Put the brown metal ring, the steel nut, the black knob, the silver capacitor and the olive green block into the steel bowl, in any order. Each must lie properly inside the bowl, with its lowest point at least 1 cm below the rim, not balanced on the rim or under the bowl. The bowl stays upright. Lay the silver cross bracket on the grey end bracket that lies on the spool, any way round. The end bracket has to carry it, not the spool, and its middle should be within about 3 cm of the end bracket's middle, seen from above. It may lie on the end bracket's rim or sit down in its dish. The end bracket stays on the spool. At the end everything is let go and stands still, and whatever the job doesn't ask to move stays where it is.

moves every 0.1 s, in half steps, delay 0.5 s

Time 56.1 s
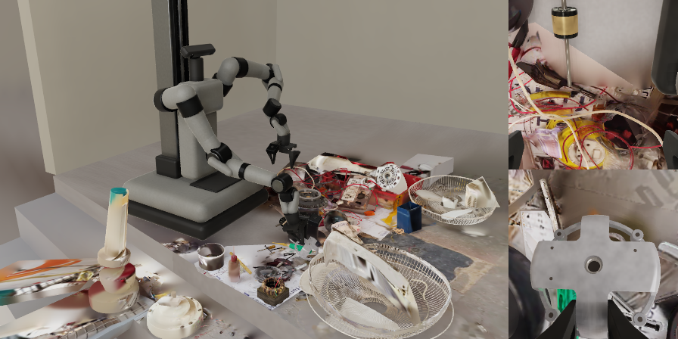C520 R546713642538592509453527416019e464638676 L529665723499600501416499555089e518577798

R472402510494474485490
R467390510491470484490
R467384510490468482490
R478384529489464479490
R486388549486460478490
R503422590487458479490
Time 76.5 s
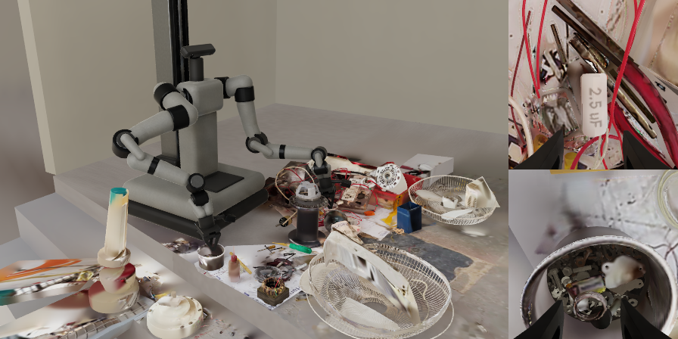C520 R460712631514599507543500410036e386611639 L585714721525596493474500403037e502645746

R505432378500472500500e500468506 L507510497
R517432391501474497500 L506508500
R515448418501478497500 L506504500501500497463
R506466437502484499500 L507500501501500497463
R502488473503492501500 L503500501499500498476
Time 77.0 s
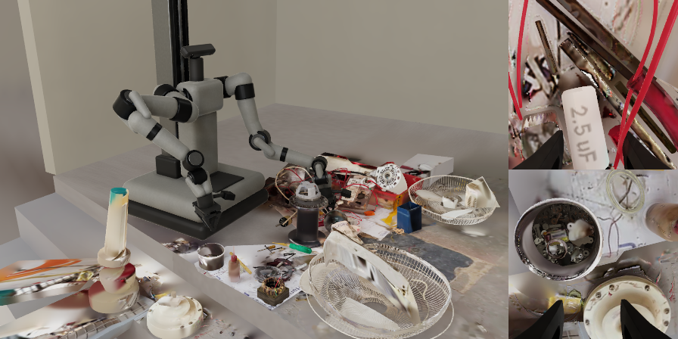C520 R461687616513599509556500417036e394578631 L586725720525597493475500403038e505641742

R498502496 L503500501499500498476
R497508508 L503500501499500498476
R496508506
R496508506 L496476502500502500490
R496506506 L493448503500506500490
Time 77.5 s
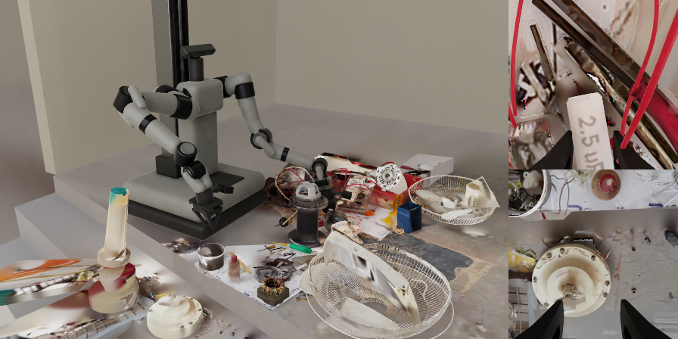C520 R463672592512599511571499430036e394575631 L587726720525597493475500403025e507639742

R498506505 L483418501501520502490
R499502503 L472406505502532506490e483530562
L474414515504532505490
L481428521505526502490
L490464517504514500490
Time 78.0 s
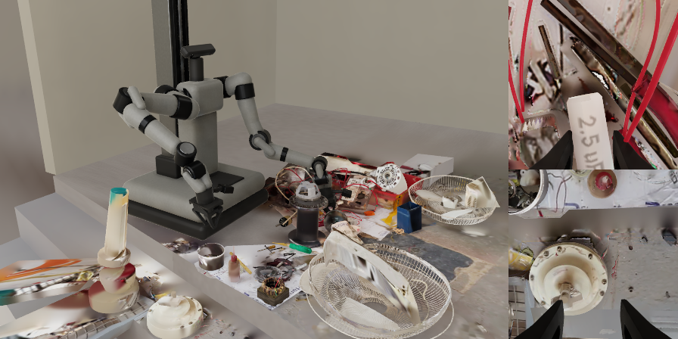C520 R463672592512599511572499430036e394576631 L586723720526596493474500403025e505641744

L494492507
L492506501
L493504499
L493502499
L493502499
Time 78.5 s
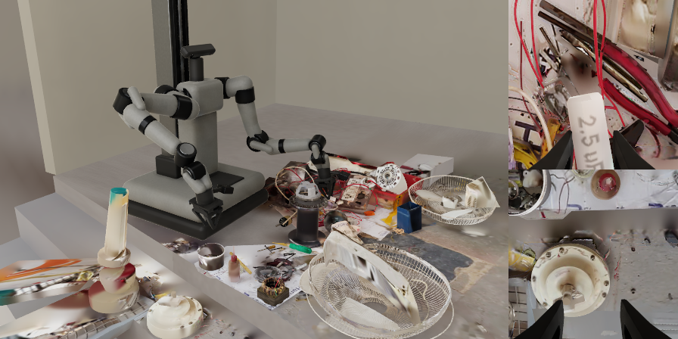C520 R463673593512599512572500430036e394576631 L582701721522597489453500412025e503646755

L493504499
hold
hold
hold
hold
hold
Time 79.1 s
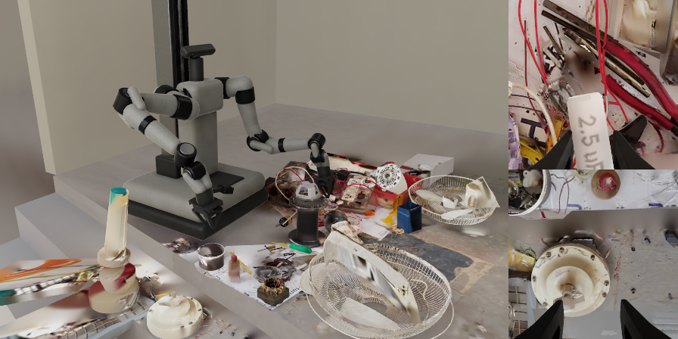C520 R463673593512599512572500430036e394576631 L582701721522597489452501412025e503646759

L478492505501518502490
L456484508503538503490
L438478528512554502490
L429474537513562501490
L417472531512568502490
L422470531511568500490
L422468522509568501490
L427462511506570500490e546362557
L422462490506570498490e542374523
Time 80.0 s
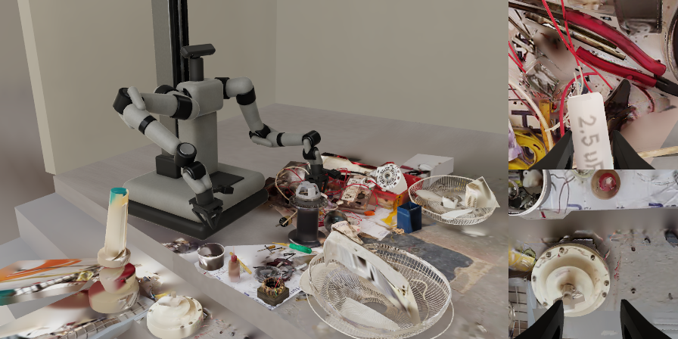C520 R463673593512599512572500430036e394576631 L570698721514598485427500431025e506640775

L417462474505568496490
L416468429500564494490
L409476397496558495490
L405482373493552494490
L409486371493548494490
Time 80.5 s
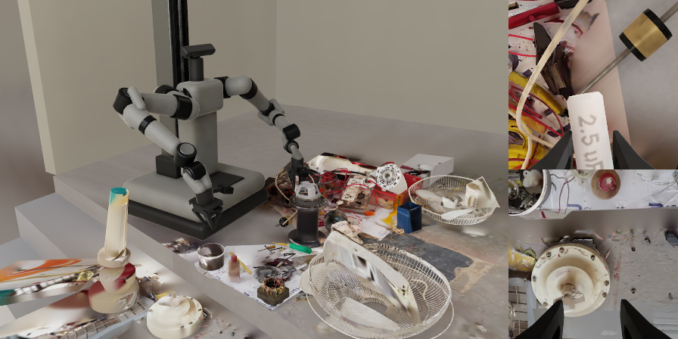C520 R463673593512599512572500430036e394576631 L543694725500599489401498488025e515617796

L408488369493546494490e523512375
L405488368494546496490e516508363
L408490363492542497490
L407492361490536498490
L408498359490528498490
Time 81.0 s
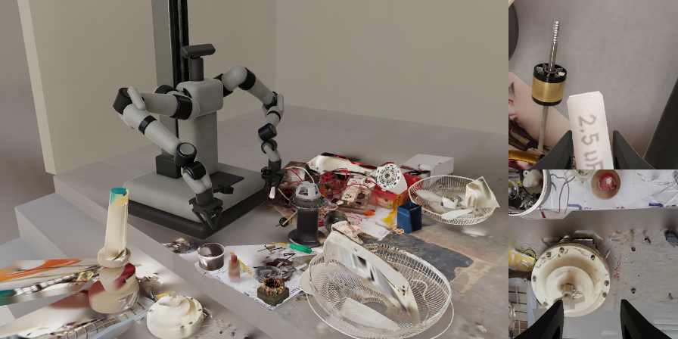C520 R463673593512599512572500430036e394576631 L516691708494600492408498539025e521609784

L407500357489522500490
L410500353487518501490
L404502356488516503490
L400502356489516505490
L400500356487516505490
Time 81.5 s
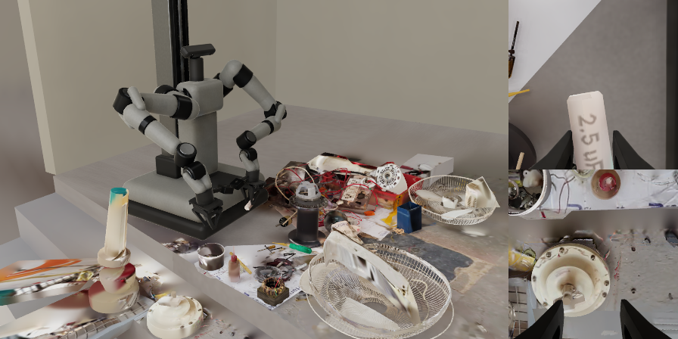C520 R463673593512599512572500430036e394576631 L494691681493599492425500566025e522614756

L417526381489514505490
L431554408493512503490
L460574452496506502490
L480576478
L491562489
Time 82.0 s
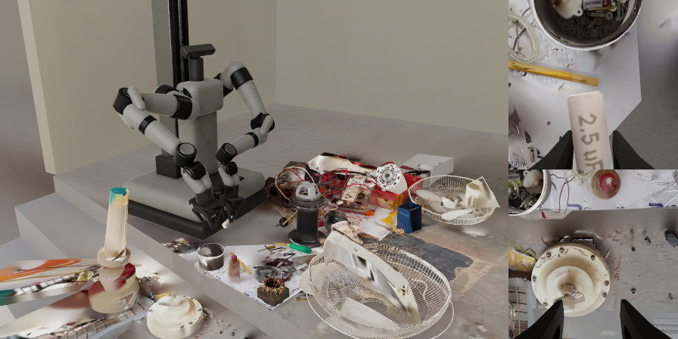C520 R463673593512599512572500430036e394576631 L472695644491599486436505576025e506619724

L493548490
L492518486496502500514
L491496484494502502512
L497488484494502500510
L500490485
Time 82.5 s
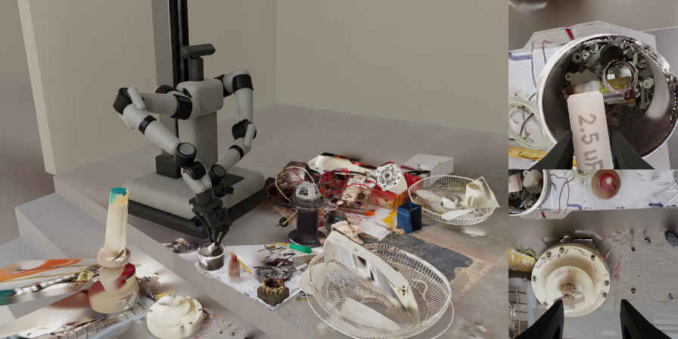C520 R463673593512599512572500430036e394576631 L462712630488598484440505580025e488623711

L502494488
L502494490
L501494491
L502498495
L500498496
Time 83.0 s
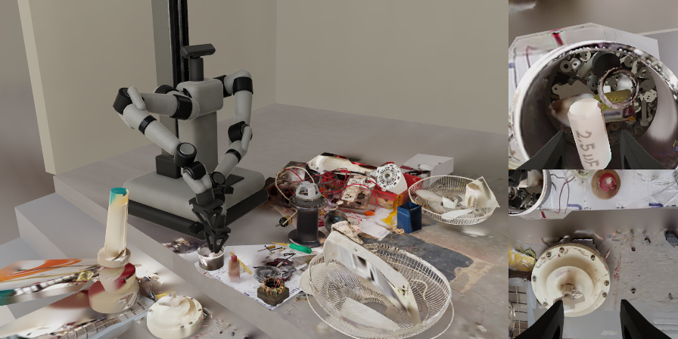C520 R463673593512599512572500430036e394576631 L461717630487598484440506580035e484625710

L499498498
hold
hold
L504480505
L506460508
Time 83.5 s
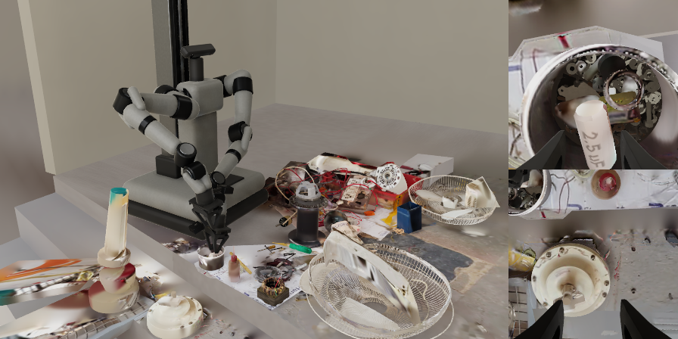C520 R463673593512599512572500430036e394576631 L461717629488598482441507580035e484625710

L511438515
L518436527
L524434531
L527434532
L531430532
L537426530
